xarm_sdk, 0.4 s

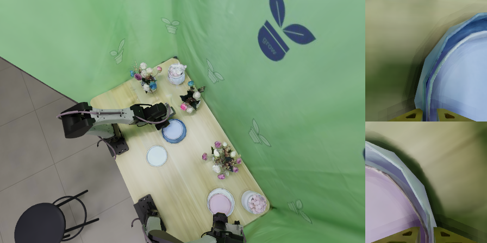R 306 -404 19, 36 7 -93, -49 -83 -26, 8. L 291 169 32, 47 -17 -87, 6 -97 23, 7. Camera 251 -92 1035, 11 21 -97, 88 -47 0
right.set_servo_cartesian([306.3, -403.7, 19.5, -164.5, -15.4, -34.7])
right.set_gripper_position(70)
left.set_servo_cartesian([290.6, 168.6, 32.1, 165.3, -26.2, 10.2])
left.set_gripper_position(66)

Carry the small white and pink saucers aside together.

right.set_servo_cartesian([308.5, -403.9, 21.5, -164.3, -15.9, -34.4])
right.set_gripper_position(0)
left.set_servo_cartesian([284.4, 171.4, 22.8, 167.7, -25.0, 8.8])
left.set_gripper_position(0)
